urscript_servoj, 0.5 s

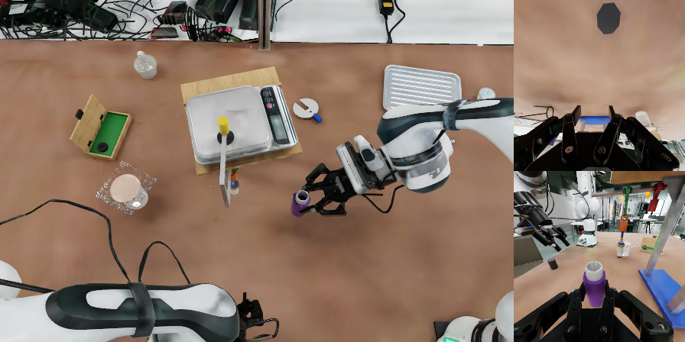R joints -33 23 66 -141 76 134 -144, 310 -94 172, -31 87 -39, 94 33 -1, 40. L joints -117 2 22 -139 43 126 48, 80 69 166, 56 4 -83, -12 99 -4, 62. Camera 3 0 1023, 42 2 -91, 3 -100 -1
servoj([-0.5820, 0.3991, 1.1602, -2.4608, 1.3314, 2.3472, -2.5209]) # right
rq_move(138) # right
servoj([-2.0468, 0.0277, 0.3842, -2.4227, 0.7438, 2.1945, 0.8376]) # left
rq_move(76) # left

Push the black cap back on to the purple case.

rq_move(255) # right
servoj([-2.0474, 0.0104, 0.3758, -2.4766, 0.4569, 2.3705, 0.9951]) # left
rq_move(78) # left
